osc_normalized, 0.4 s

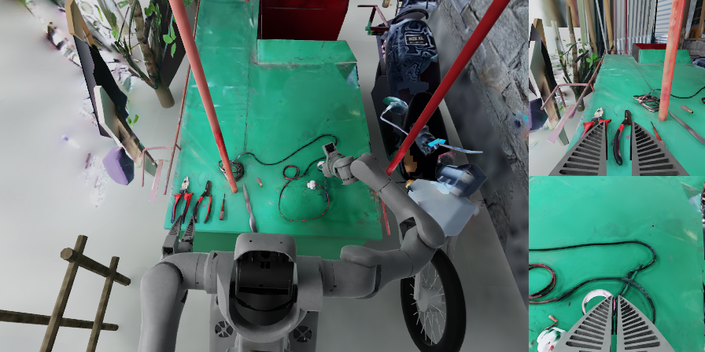R 579 -248 86, 57 3 -82, 38 -89 23, 4. L 263 310 142, 94 0 -35, 0 -100 0, 35. Camera -158 -4 1291, 48 2 -88, 5 -100 1

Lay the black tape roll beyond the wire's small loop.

[0.250, 0.232, 0.004, 0.128, -0.063, 0.009, 1.00, 0.000, 0.000, 0.000, 0.000, 0.000, 0.000, 0.40]
